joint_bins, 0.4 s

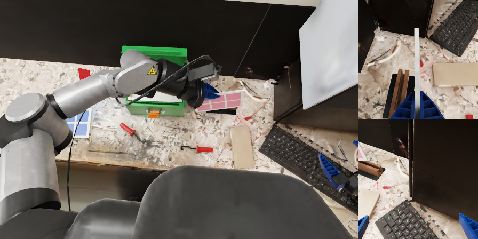R joints 47 -38 -48 -125 75 -59 33, 242 -414 268, 74 32 -59, 41 -91 2, 102. L joints -59 41 -58 -85 -77 -45 -44, 404 -76 204, 2 -80 -60, -98 -12 12, 5. Camera 125 17 914, 26 2 -97, 8 -100 0

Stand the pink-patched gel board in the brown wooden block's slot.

128 128 128 128 128 128 128 255 111 110 119 152 120 120 131 0
